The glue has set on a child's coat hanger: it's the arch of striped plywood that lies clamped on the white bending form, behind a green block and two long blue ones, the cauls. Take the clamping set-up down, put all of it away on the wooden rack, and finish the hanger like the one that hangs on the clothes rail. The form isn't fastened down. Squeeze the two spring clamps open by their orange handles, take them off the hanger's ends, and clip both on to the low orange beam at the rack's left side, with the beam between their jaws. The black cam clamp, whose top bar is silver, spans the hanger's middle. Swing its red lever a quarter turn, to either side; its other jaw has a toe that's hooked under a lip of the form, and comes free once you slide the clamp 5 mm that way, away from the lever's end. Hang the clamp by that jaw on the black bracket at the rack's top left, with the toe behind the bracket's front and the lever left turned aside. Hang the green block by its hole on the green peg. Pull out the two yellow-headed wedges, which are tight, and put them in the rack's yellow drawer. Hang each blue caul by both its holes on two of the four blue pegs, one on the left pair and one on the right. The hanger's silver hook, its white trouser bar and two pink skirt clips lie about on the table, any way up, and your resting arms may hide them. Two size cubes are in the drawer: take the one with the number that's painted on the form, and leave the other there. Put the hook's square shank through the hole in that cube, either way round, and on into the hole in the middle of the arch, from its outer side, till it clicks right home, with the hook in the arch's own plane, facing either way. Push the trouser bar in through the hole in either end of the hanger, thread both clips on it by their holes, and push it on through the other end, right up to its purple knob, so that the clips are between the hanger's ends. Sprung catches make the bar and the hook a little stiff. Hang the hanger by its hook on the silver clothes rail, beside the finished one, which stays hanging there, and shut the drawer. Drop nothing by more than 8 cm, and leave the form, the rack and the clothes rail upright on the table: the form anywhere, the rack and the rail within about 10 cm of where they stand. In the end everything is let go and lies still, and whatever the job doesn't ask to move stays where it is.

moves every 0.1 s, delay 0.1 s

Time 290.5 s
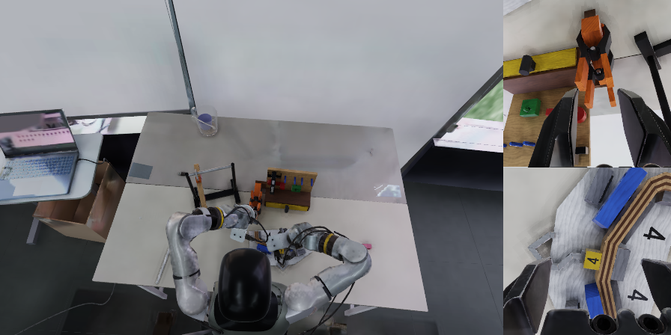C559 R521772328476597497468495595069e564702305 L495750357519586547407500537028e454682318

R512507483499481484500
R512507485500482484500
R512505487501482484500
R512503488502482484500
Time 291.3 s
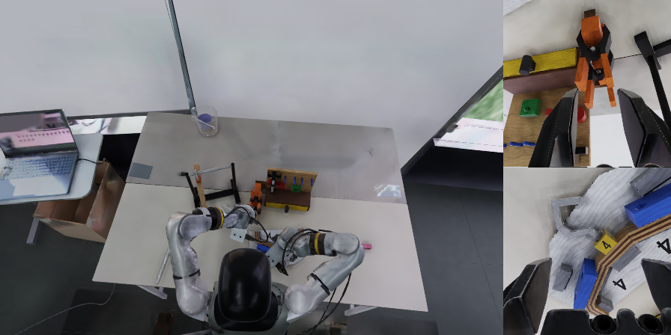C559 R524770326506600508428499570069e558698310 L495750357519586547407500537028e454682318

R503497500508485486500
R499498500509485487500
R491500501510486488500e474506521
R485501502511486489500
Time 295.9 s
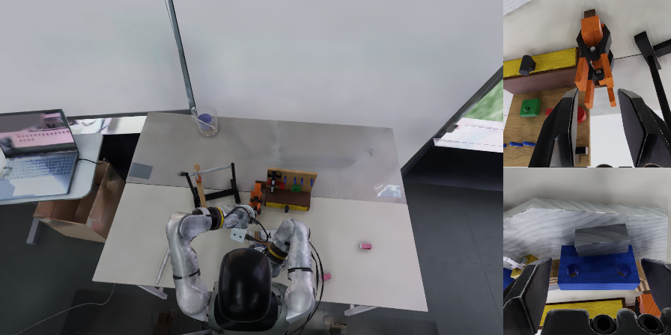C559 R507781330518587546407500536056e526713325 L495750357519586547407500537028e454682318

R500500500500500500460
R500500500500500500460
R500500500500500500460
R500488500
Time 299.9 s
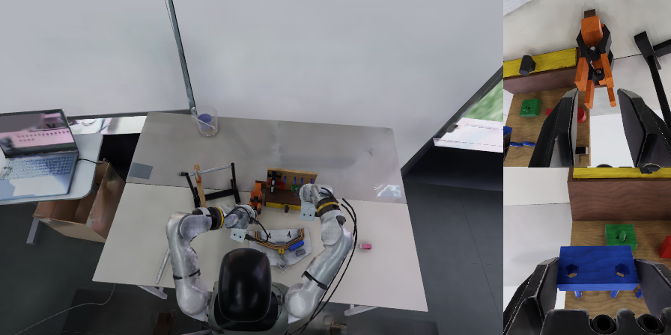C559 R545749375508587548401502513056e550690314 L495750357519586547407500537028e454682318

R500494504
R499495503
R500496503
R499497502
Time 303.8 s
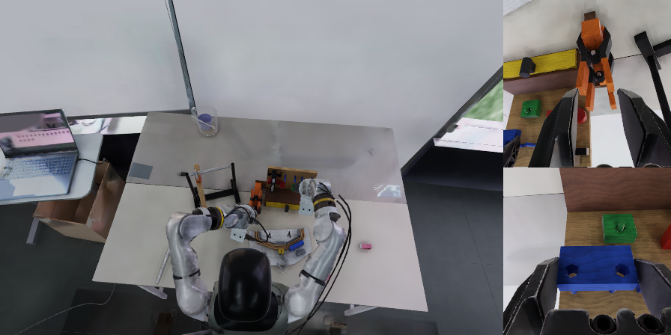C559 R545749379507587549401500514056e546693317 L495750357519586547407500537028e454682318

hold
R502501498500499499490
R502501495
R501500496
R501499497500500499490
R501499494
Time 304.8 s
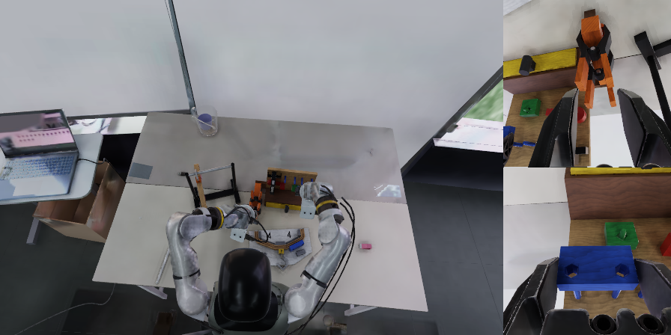C559 R545750377507587548401500513056e548692316 L495750357519586547407500537028e454682318

R500498502
hold
hold
hold
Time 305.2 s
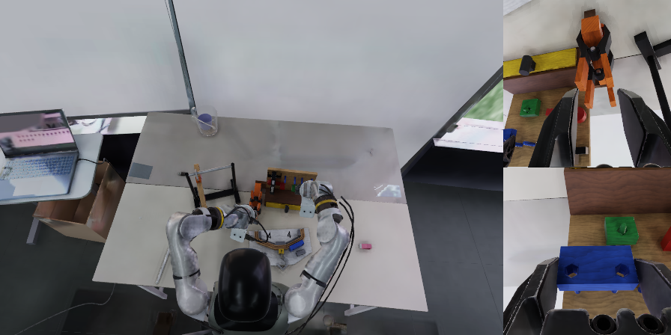C559 R545749377507587548401500513056e548692316 L495750357519586547407500537028e454682318

R500500501
R500500502
R501500504
R502501504
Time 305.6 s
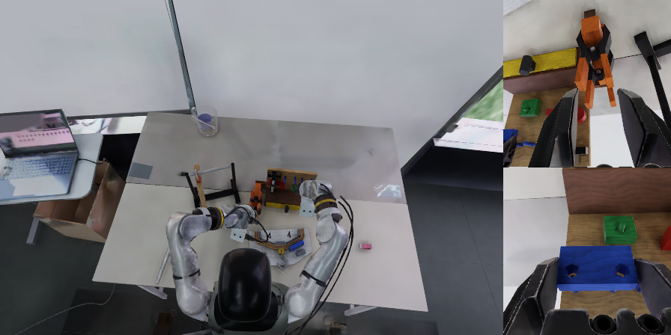C559 R545749378506587548401500513056e546692317 L495750357519586547407500537028e454682318

R502500506
R502499507
R502499506
R501500503
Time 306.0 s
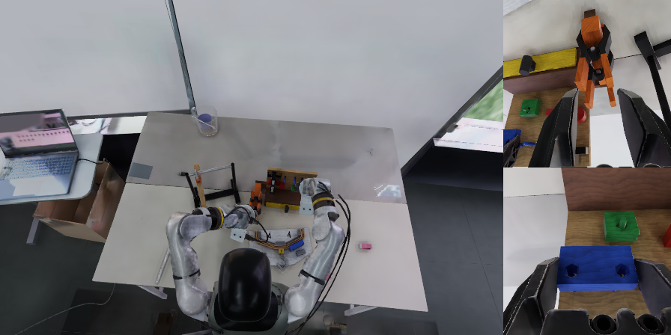C559 R545749380507587548401500513056e545694318 L495750357519586547407500537028e454682318

R501500501
hold
hold
hold
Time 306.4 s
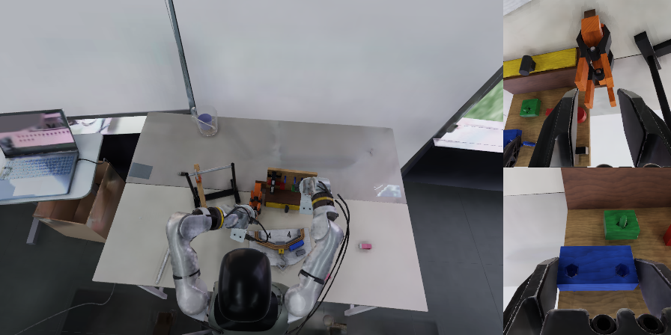C559 R545749380507587548401500513056e544694319 L495750357519586547407500537028e454682318

R501499505
R502499509
R504499512
R503499512
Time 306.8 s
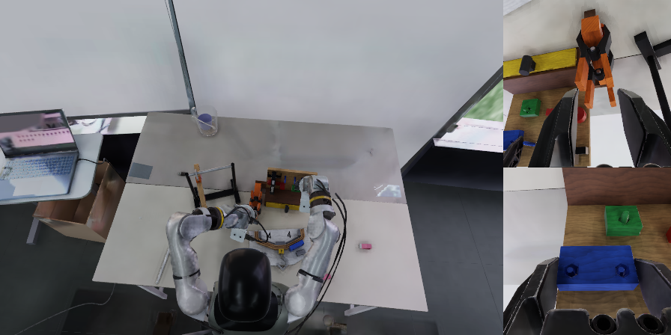C559 R545749383507587548401500513056e541697321 L495750357519586547407500537028e454682318

R504498507
R505497502
R501499499499500501514
R501499499499500500508
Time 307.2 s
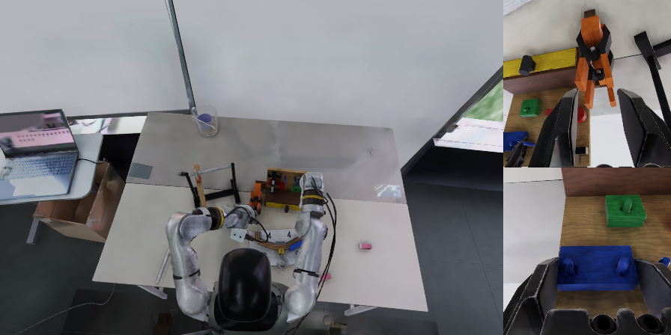C559 R545749385506587549401500513057e535702324 L495750357519586547407500537028e454682318

R501499500499500499505
hold
Re503497499
Re503497499
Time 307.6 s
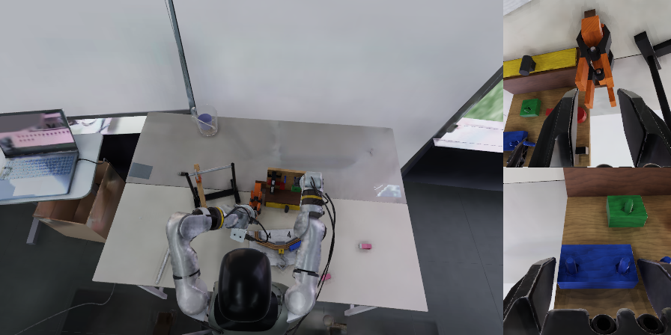C559 R546749384507587549401501513063e535702324 L495750357519586547407500537028e454682318

Re503497499
R500490496e507487496
R499480491e519472489
R495490479500494501500
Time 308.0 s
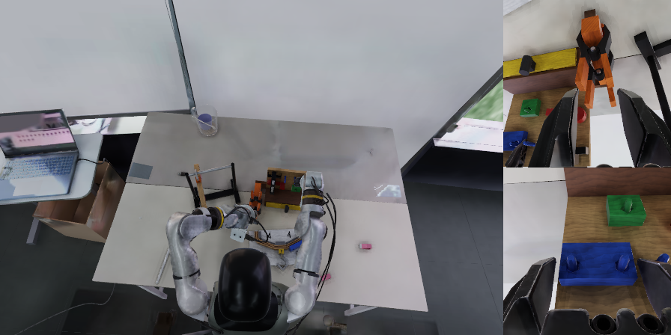C559 R546746383507587548401501513063e539699321 L495750357519586547407500537028e454682318

R492507469500489501500
R483518467500486501500
R476520469500484501500
R483517469502485500500
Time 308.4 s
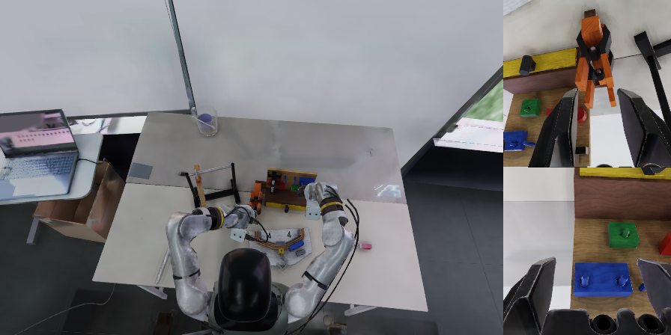C559 R545749372500588547400499502063e553690312 L495750357519586547407500537028e454682318

R487516468502486500500
R484515468503485500500
R485515468503485500500
R486515468503485500500
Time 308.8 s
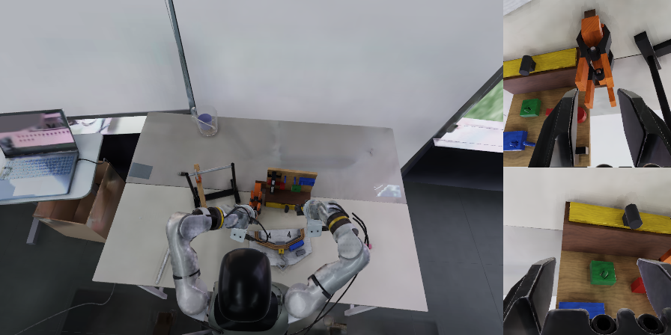C559 R543756359493588548401498488063e561691303 L495750357519586547407500537028e454682318

R487517467502485500506
R488518466502485500506
R488517467502485500500
R487515469502485500500
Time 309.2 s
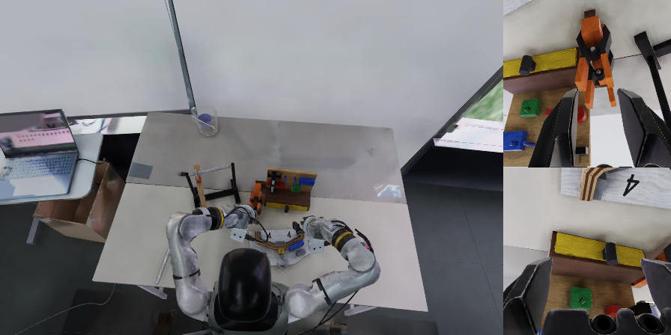C559 R541762347486587547404499473068e567693296 L495750357519586547407500537028e454682318

R489513472502487500500
R490511476502489500500
R491509481502491500500
R492507485501492501500
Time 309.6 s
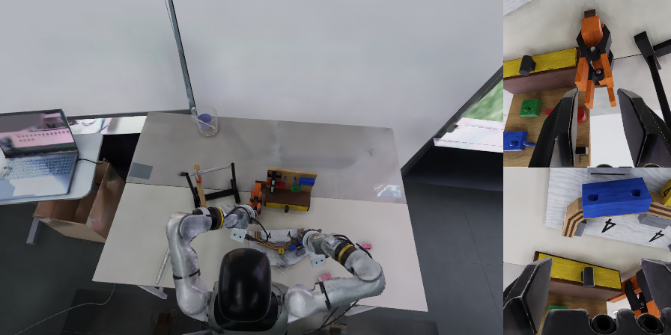C559 R539767338480587545408499462068e569696291 L495750357519586547407500537028e454682318

R494504490501495501500
R495504493501496500500
R495506494501497500500
R496507494501497500500
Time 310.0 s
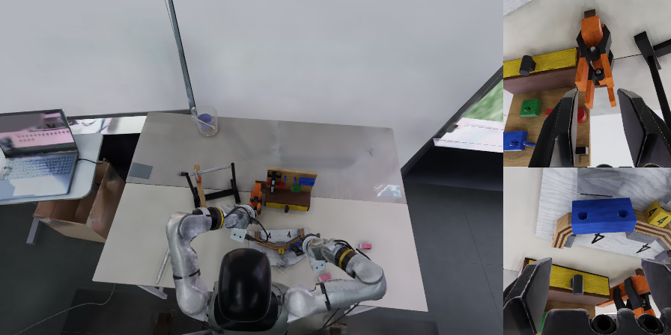C559 R538769334478587544409498458068e570697290 L495750357519586547407500537028e454682318

R496506495501497501500
R496505495501497501500
R495505495501497501500
R495504496
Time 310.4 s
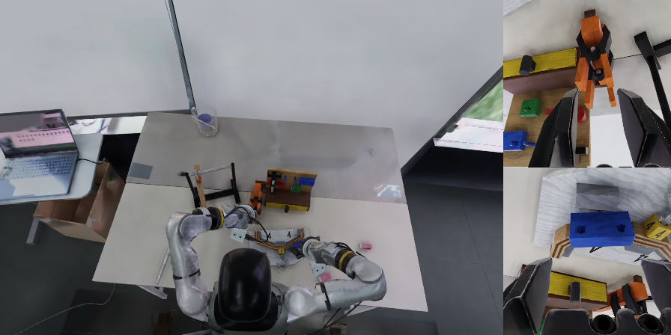C559 R538771333477587544410499456068e570697290 L495750357519586547407500537028e454682318

R495502498
R496500499
R496499499
R496499498
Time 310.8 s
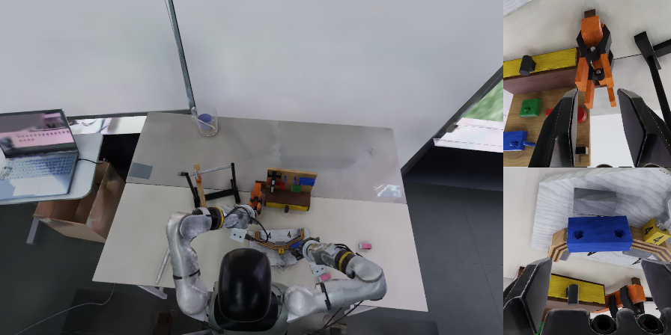C559 R538772333477587544410499456068e570698290 L495750357519586547407500537028e454682318

R496499498
R496499500
R498499501
hold
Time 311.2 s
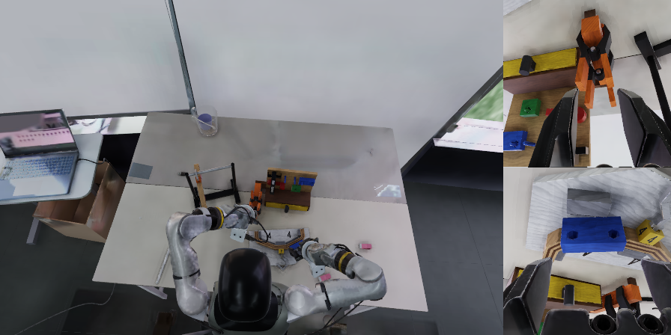C559 R537772332475587544411498454068e570698290 L495750357519586547407500537028e454682318

hold
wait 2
R500508500
R499514501
R500515502
